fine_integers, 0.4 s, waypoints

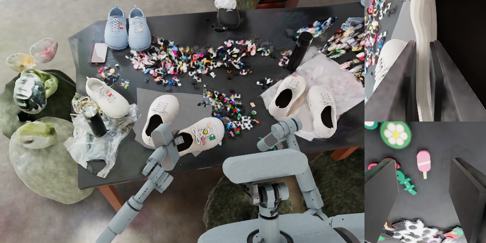R 531 -264 37, 25 5 -97, -46 89 -7, 41. L 583 123 143, 69 -38 -62, -71 -19 -67, 8. Camera 4 190 1244, 50 -8 -86, -16 -99 0
53059,-26431,3687,-6930,28014,-106,4149,58252,12305,14340,-18991,18353,-12380,836

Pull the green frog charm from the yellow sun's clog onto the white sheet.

55344,-23596,6468,-11619,25470,-895,4122,58256,12299,14356,-18990,18351,-12386,0
